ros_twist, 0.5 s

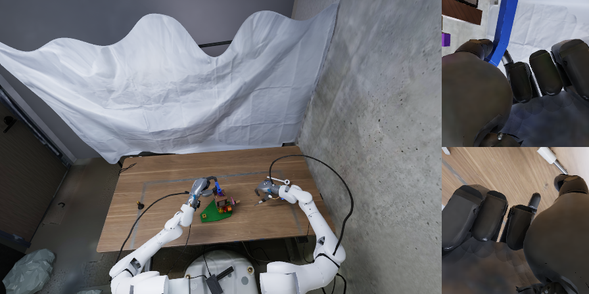R 537 -299 88, 3 -10 -99, -92 -39 2, 26, tips -69 -148 219, -68 -183 220, -31 -144 124, -10 -148 121, 4 -149 111. L 563 -21 253, 34 -81 -48, 93 24 27, 12, tips -46 150 222, -45 170 222, -23 143 133, -4 147 129, 11 154 118. Camera -90 -40 1311, 67 -1 -75, -6 -100 -3

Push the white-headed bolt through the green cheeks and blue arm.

right_twist: {linear: {x: 0.009, y: -0.012, z: -0.036}, angular: {x: 0.01, y: -0.02, z: 0.00}}
right_gripper: {position: 0.027}
right_thumb: {thumb_x: 0.000, thumb_y: 0.000, thumb_z: 0.000}
right_index: {index_x: 0.000, index_y: 0.000, index_z: 0.000}
right_middle: {middle_x: 0.000, middle_y: 0.000, middle_z: 0.000}
right_ring: {ring_x: 0.000, ring_y: 0.000, ring_z: 0.000}
right_little: {little_x: 0.000, little_y: 0.000, little_z: 0.000}
left_twist: {linear: {x: 0.000, y: 0.000, z: 0.000}, angular: {x: 0.00, y: 0.00, z: 0.00}}
left_gripper: {position: 0.000}
left_thumb: {thumb_x: 0.000, thumb_y: 0.000, thumb_z: 0.000}
left_index: {index_x: 0.000, index_y: 0.000, index_z: 0.000}
left_middle: {middle_x: 0.000, middle_y: 0.000, middle_z: 0.000}
left_ring: {ring_x: 0.000, ring_y: 0.000, ring_z: 0.000}
left_little: {little_x: 0.000, little_y: 0.000, little_z: 0.000}
